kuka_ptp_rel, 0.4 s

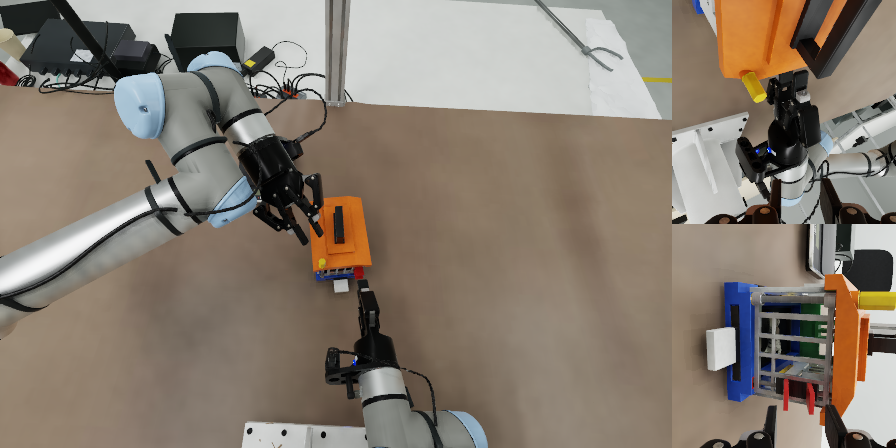R joints 3 -65 91 -50 24 -23, 376 -101 97, 92 12 -37, 37 6 93, 36. L joints -48 -144 -72 -56 -182 -25, 442 9 244, -70 -54 -47, 33 -82 46, 30. Camera 255 -28 725, 40 -1 -92, 4 -100 3

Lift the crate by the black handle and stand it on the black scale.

R: GRIP(36.2)
L: PTP_REL {A1 -0.59, A2 -1.34, A3 0.21, A4 0.63, A5 2.90, A6 1.85}
L: GRIP(30.1)
